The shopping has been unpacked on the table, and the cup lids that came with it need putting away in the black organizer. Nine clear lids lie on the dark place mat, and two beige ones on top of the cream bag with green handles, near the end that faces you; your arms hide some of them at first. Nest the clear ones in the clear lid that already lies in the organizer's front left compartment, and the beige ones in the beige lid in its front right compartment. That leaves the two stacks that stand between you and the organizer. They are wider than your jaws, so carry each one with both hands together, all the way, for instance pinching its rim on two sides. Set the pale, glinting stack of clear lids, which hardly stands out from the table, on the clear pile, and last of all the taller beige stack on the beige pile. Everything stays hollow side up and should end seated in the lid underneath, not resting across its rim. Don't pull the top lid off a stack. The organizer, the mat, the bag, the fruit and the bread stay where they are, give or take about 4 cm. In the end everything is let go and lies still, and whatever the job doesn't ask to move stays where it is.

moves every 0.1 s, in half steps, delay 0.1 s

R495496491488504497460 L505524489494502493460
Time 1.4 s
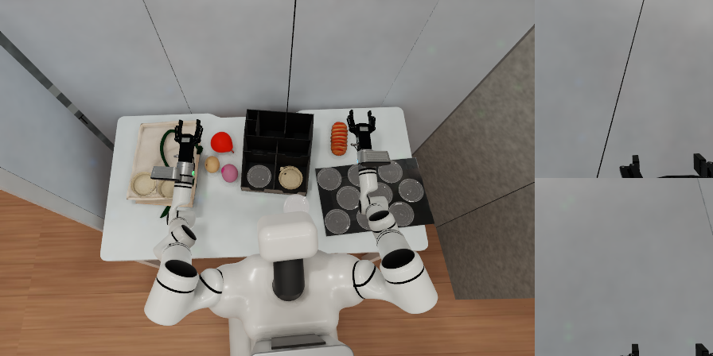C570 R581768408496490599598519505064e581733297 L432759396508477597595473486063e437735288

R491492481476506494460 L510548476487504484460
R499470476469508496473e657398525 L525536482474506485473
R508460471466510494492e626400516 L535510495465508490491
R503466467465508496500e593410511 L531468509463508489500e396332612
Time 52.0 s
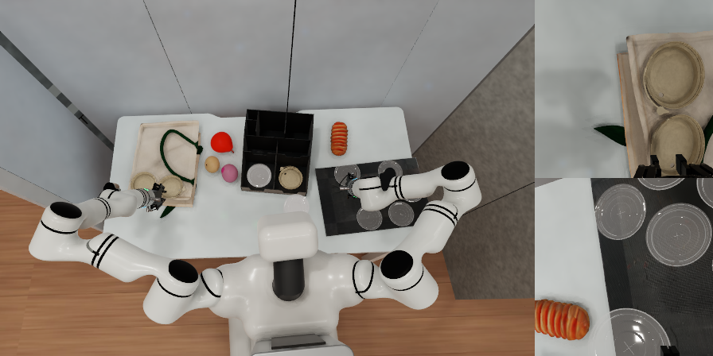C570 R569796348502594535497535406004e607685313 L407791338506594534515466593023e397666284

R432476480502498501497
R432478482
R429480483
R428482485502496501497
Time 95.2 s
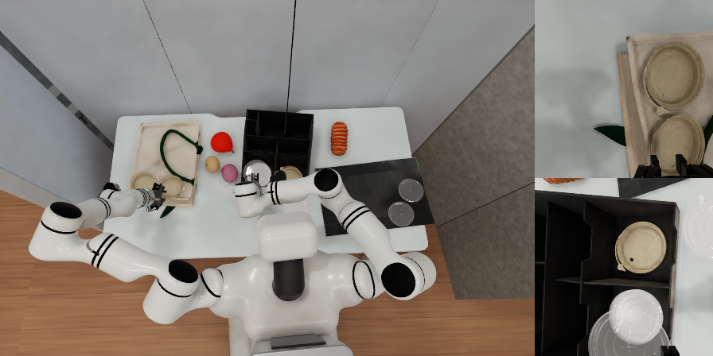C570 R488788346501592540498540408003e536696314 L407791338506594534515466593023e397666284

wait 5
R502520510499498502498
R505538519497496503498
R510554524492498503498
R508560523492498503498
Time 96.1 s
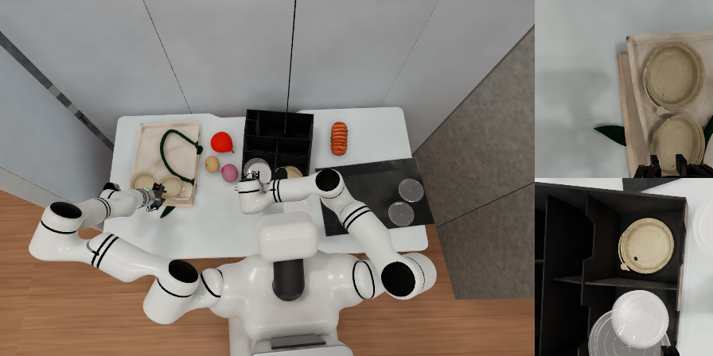C570 R489794351499592538499538408003e538699314 L407791338506594534515466593023e397666284

R506562516492498503498
R503560508492500503498
R504554502
R502548496
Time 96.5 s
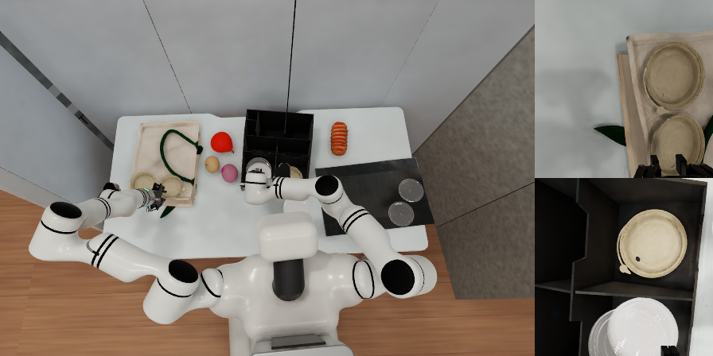C570 R490804355497593535499535406003e538704312 L407791338506594534515466593023e397666284

R499538493
R499528491
R492510494499498502516
R493502495500498500516
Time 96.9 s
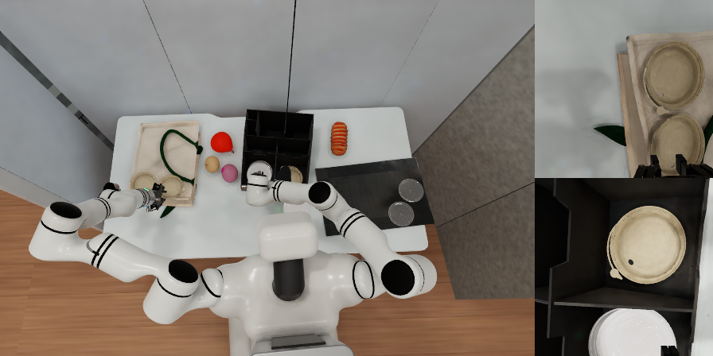C570 R491810355497594535499535406005e535706309 L407791338506594534515466593023e397666284

R497502497500500500512
R495502496
R498502495
R498500495
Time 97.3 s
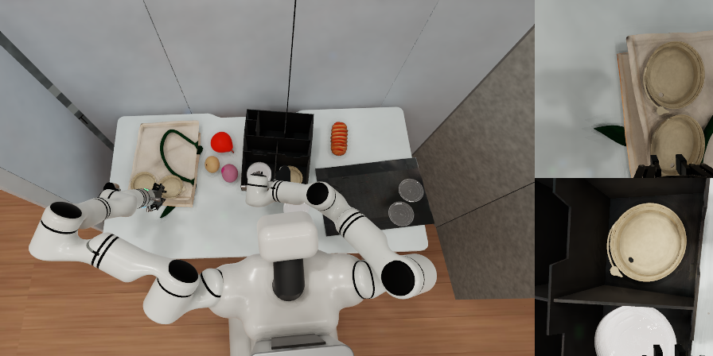C570 R491810355497594535499535406018e534705309 L407791338506594534515466593023e397666284

hold
R499478497
R499456493
R501440487500500500505
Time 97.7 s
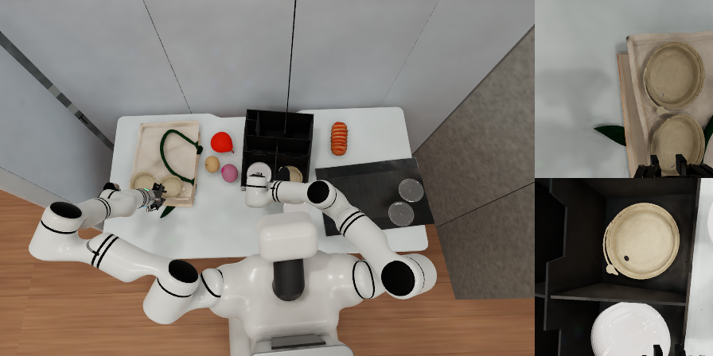C570 R490808353497594534499534406018e535703311 L407791338506594534515466593023e397666284

R501438477503500499505
R513444469
R526450465500498500500
R550466475
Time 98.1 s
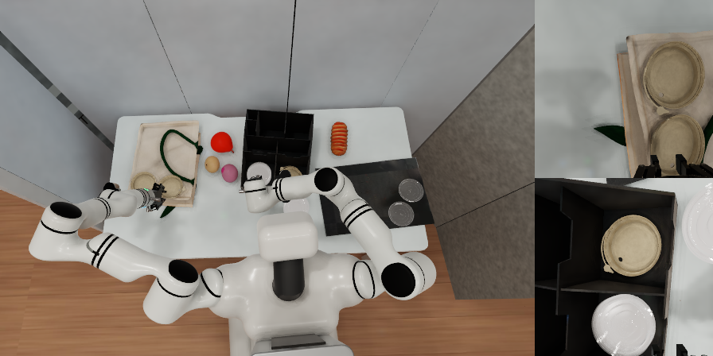C570 R491797346496594534499534406022e539693316 L407791338506594534515466593023e397666284

R563480483499500497500
R573496487
R573502492
R576506491496502498500
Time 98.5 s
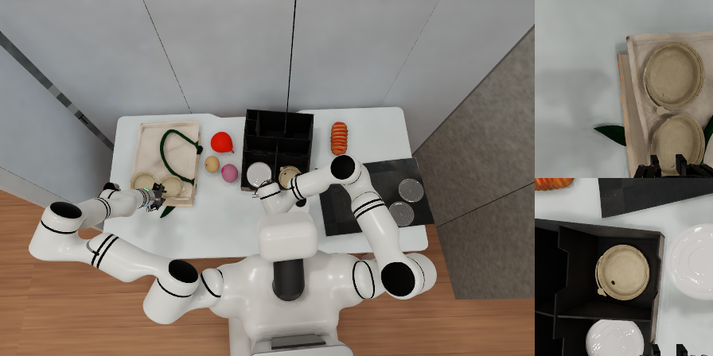C570 R502794341497594533500533406022e548688321 L407791338506594534515466593023e397666284

R574506490
R574506490
R575506488496502498500e567504511
R575506488e569504507
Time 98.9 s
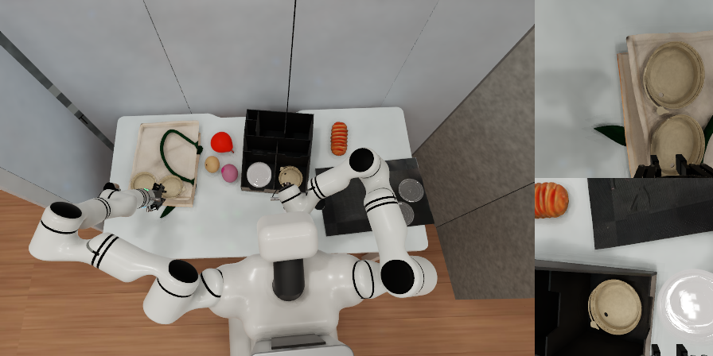C570 R516795338497595531500531405022e559687324 L407791338506594534515466593023e397666284

R578508490
R577508487496502498500
R575508486
R575506488496504498500
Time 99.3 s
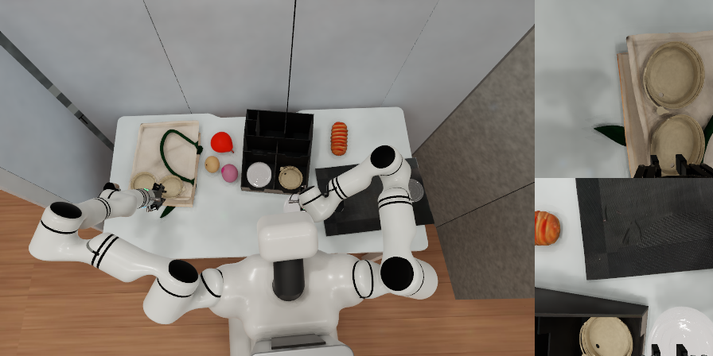C570 R530797335498595530500530404022e572687325 L407791338506594534515466593023e397666284

R575506486
R575506486
R576508484496502498500
R576508484
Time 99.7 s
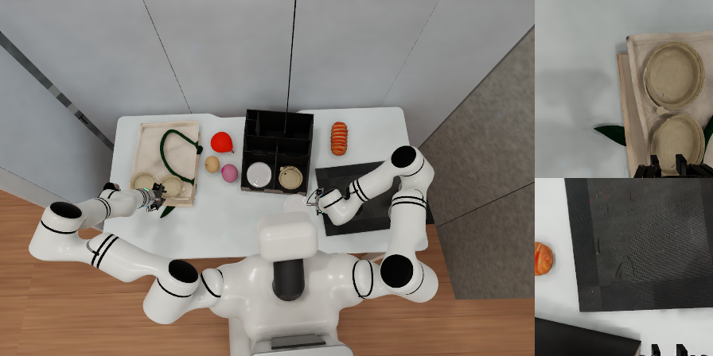C570 R544798333498596528500528404022e584686323 L407791338506594534515466593023e397666284

R578506485496504498500
R577508483
R576508484496502498500
R577508483
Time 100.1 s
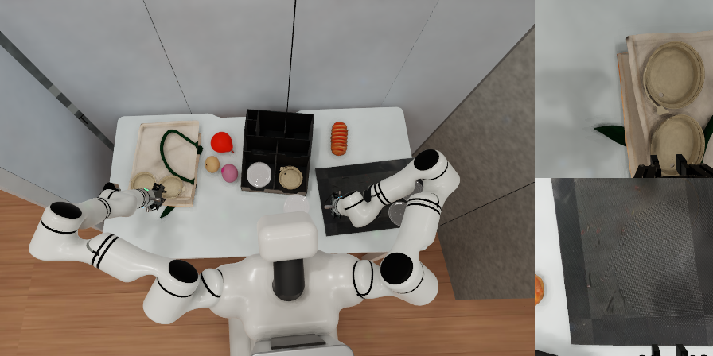C570 R558799330498597526500526403022e596684319 L407791338506594534515466593023e397666284

R576506484496504498500
R577506483
R577506483
R578506481496504498500
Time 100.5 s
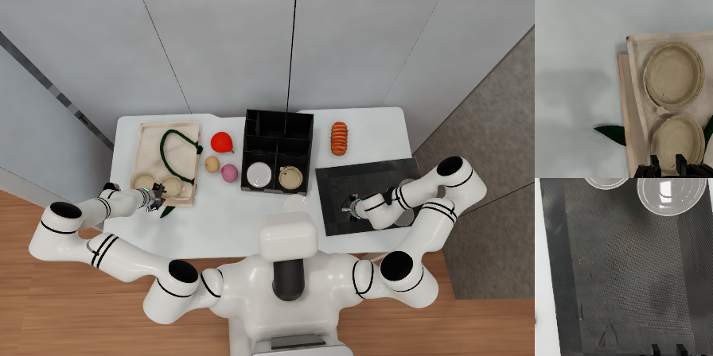C570 R572801327499597525499525403022e607681313 L407791338506594534515466593023e397666284

R578506481494504498500
R578506485
R579506483496504498500
R580506480
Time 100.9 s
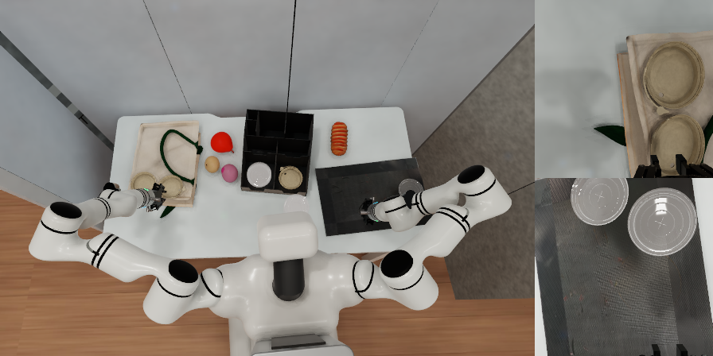C570 R586802324499597522499522403022e615677306 L407791338506594534515466593023e397666284

R579504483
R578506481496502498500
R578506479494504498500
R574506484
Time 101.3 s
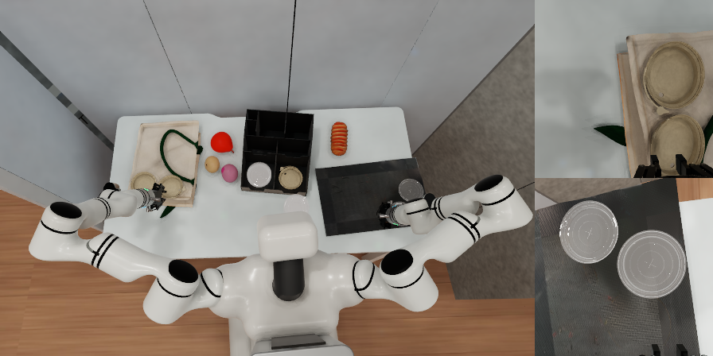C570 R600804321499598520499520402022e621673299 L407791338506594534515466593023e397666284

R568506483
R548504484
R541502485496502498500
R539502486
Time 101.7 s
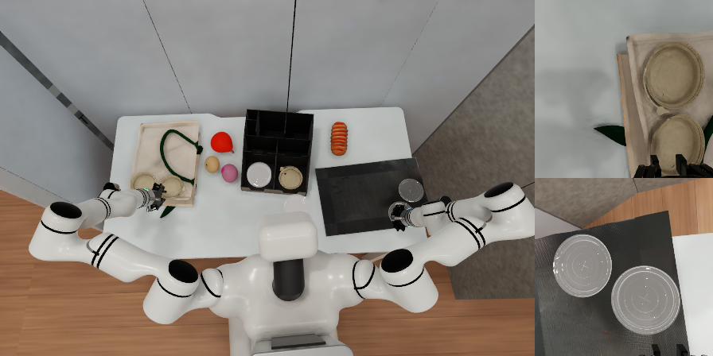C570 R611805319500598519498519402022e623672295 L407791338506594534515466593023e397666284

R538502492
R528502490
R524502490
R520500493
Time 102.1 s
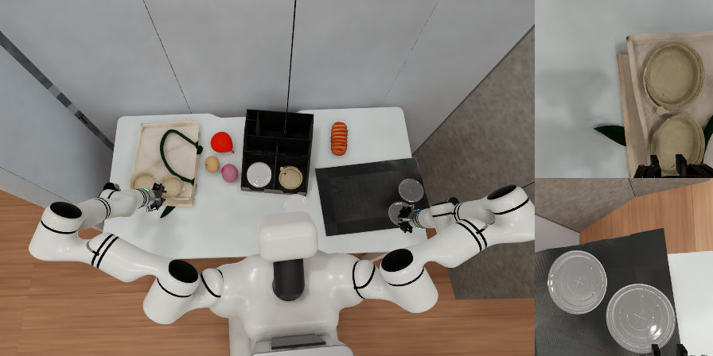C570 R617805318500598519498519402022e624671293 L407791338506594534515466593023e397666284

R520500493498502499500
R518500493
R518500493
R518500493
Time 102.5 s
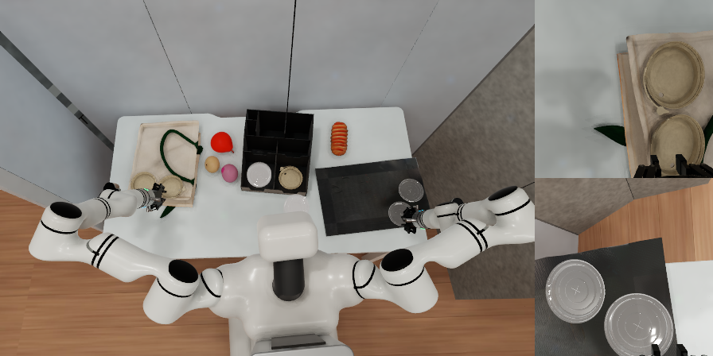C570 R620805317500598518498518402022e624671292 L407791338506594534515466593023e397666284

R514500493
R506500496
R503500497
R503500497
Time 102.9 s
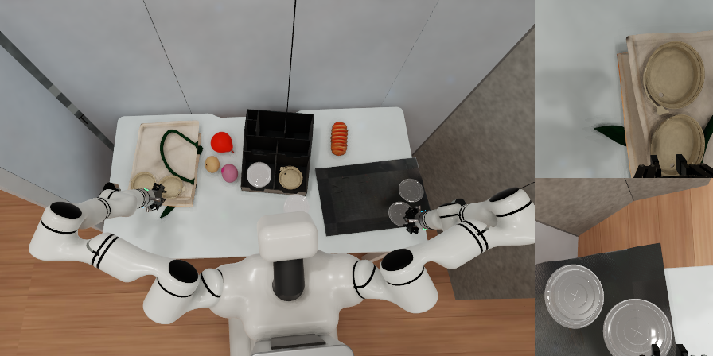C570 R622805316501598518498518402022e625672292 L407791338506594534515466593023e397666284

R503500497
R502500494
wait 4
R501518498
R502536501
R499544497
R495540496
R495532496
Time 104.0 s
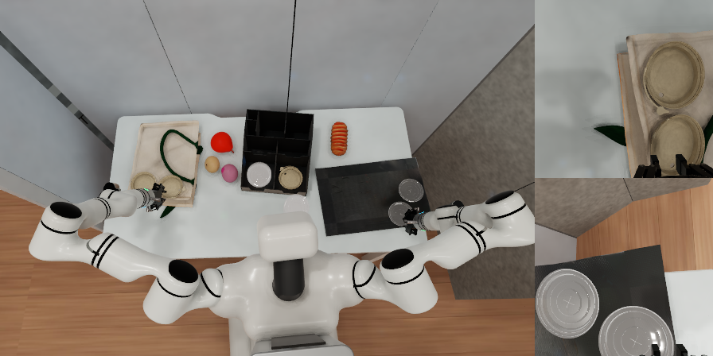C570 R623811317501598518497518402022e626677292 L407791338506594534515466593023e397666284

R494526498
R496518498498500499492
R496512498498500499492
R497506503499500502488
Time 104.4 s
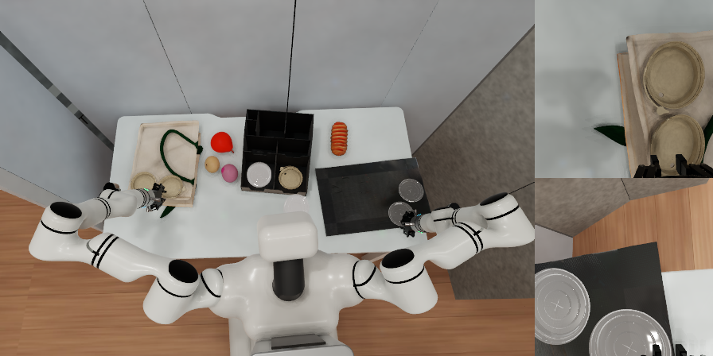C570 R623816316501598517497517402018e625681292 L407791338506594534515466593023e397666284

R498504504501500503492
R498504504500500500489
R498504499500500500494
R497478501
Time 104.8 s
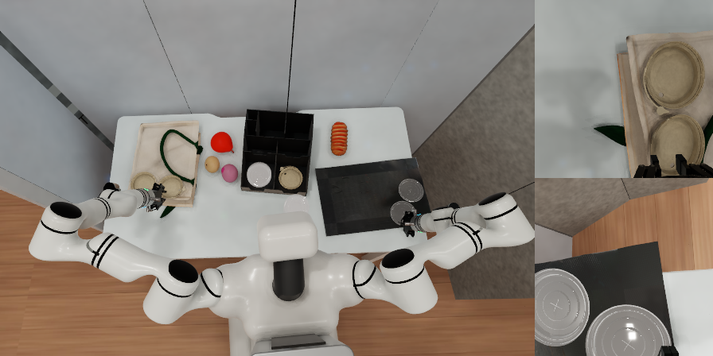C570 R623816316501598517497517402002e625681292 L407791338506594534515466593023e397666284

R498454499
R492438509
R481436514
R458452521504498500499
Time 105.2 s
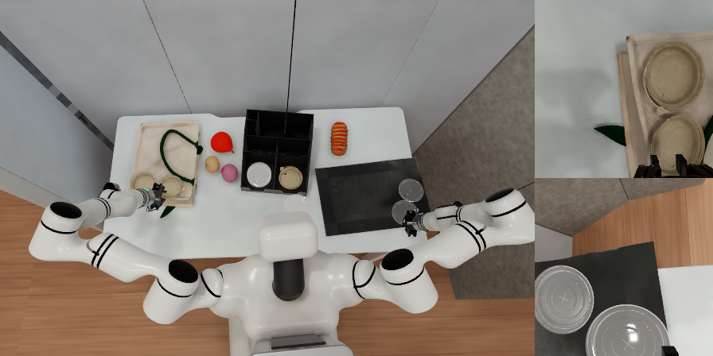C570 R621808315500599517497517401001e625674293 L407791338506594534515466593023e397666284

R444470524
R430482520504500500499
R429486520506500501499
R428490515
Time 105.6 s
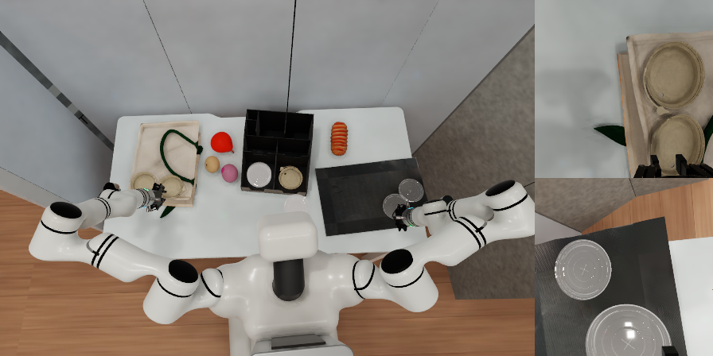C570 R610802319501598520497520402001e622669296 L407791338506594534515466593023e397666284

R430490516502498501499e477508534
R424488520504498502499
R422490519
R427490514504498502499
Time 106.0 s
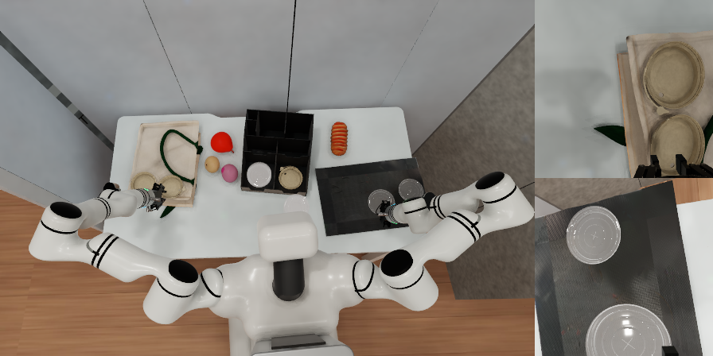C570 R596799322501598522497522403001e618671301 L407791338506594534515466593023e397666284

R426490516
R427490514504498500499
R424490516
R424490511
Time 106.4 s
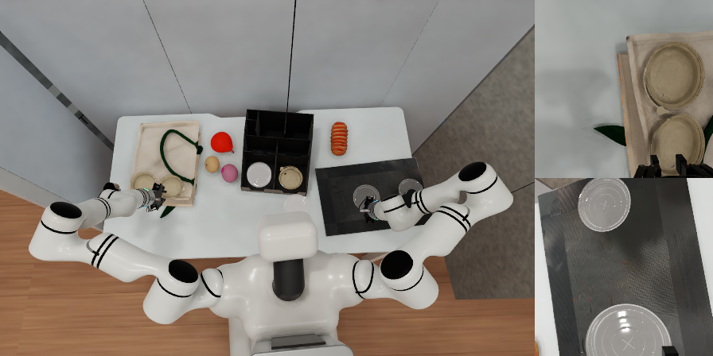C570 R582797326502597525496525403001e612675308 L407791338506594534515466593023e397666284

R425490514504496502499
R424488516
R425490512502498501499
R424490516504498500499
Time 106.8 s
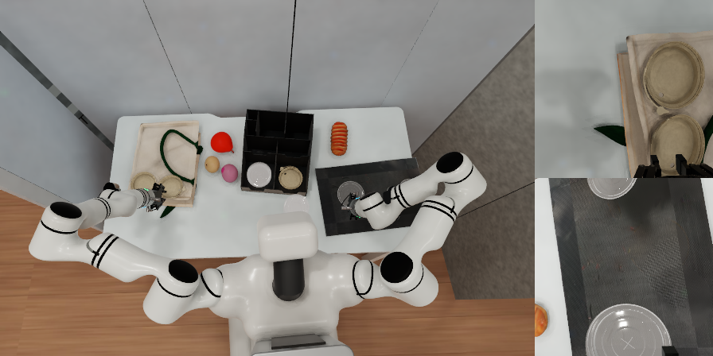C570 R568795329501596527497527404001e602678316 L407791338506594534515466593023e397666284

R427490514
R425490514502498501499
R427488514504498502499
R427490514504498500499
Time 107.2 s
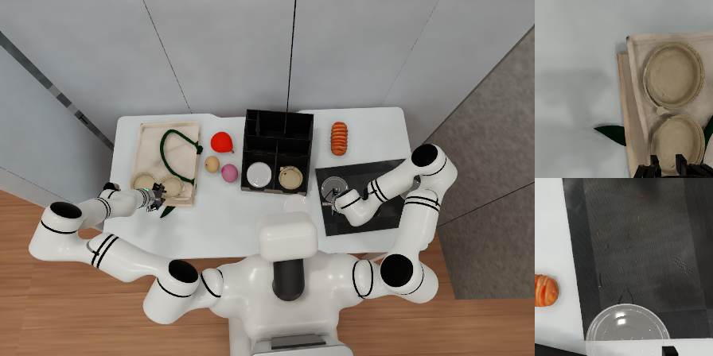C570 R554792332501596529497529404001e590680322 L407791338506594534515466593023e397666284

R427490513
R425490514504498502499
R427490513
R427492513504498500499
